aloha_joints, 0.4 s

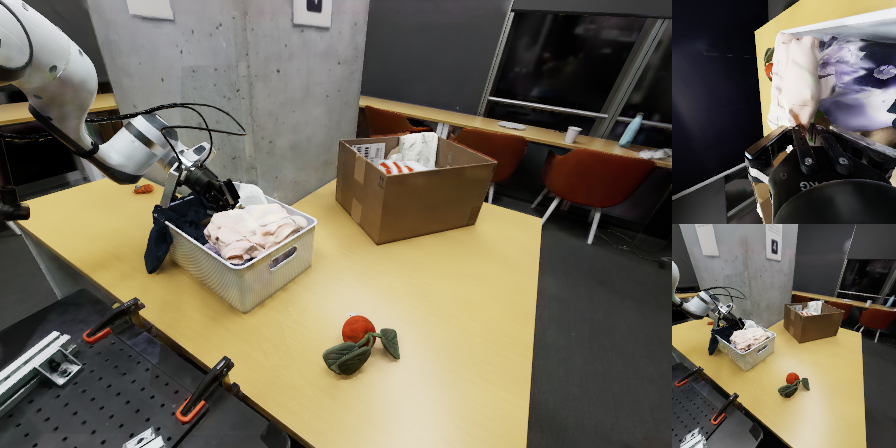R joints 37 57 -10 -78 -47 104 46, 658 148 184, 17 -82 -54, -5 54 -84, 18. Camera 170 -429 624, 74 42 -53, 53 -84 7
[0.652, 0.988, -0.182, -1.356, -0.813, 1.820, 0.806, 0.21]

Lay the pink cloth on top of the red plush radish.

[0.668, 0.740, -0.185, -1.480, -0.827, 1.732, 0.684, 0.00]
